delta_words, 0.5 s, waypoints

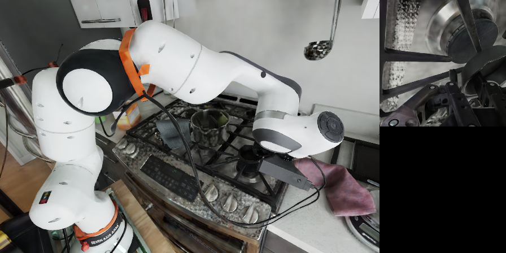R 224 518 520, -13 79 60, -89 -36 28, 26. Camera 583, -6 56 83, 99 10 0

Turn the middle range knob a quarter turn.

R left 50 up 55 near 29 tipnear 4 cw 4 tipright 3 open 12
